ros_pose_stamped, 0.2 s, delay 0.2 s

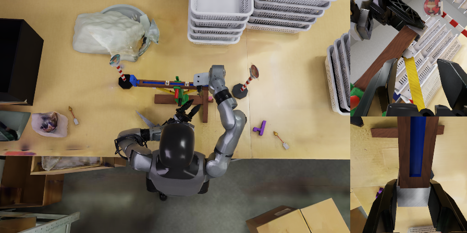R 334 -124 241, 1 -8 -100, 100 -1 1, 30. L 268 -48 195, 69 -62 38, -15 -63 -76, 46. Camera -48 9 1340, 21 2 -98, 10 -100 0
right_pose: {position: {x: 0.3340, y: -0.1237, z: 0.2407}, orientation: {x: 0.710, y: 0.703, z: -0.024, w: 0.034}}
right_gripper: {position: 0.0301}
left_pose: {position: {x: 0.2684, y: -0.0482, z: 0.1949}, orientation: {x: -0.367, y: 0.418, z: -0.826, w: 0.095}}
left_gripper: {position: 0.0461}

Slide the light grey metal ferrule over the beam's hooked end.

right_pose: {position: {x: 0.3317, y: -0.1269, z: 0.2399}, orientation: {x: 0.711, y: 0.702, z: -0.021, w: 0.028}}
right_gripper: {position: 0.0282}
left_pose: {position: {x: 0.2683, y: -0.0483, z: 0.1951}, orientation: {x: -0.367, y: 0.417, z: -0.826, w: 0.094}}
left_gripper: {position: 0.0467}
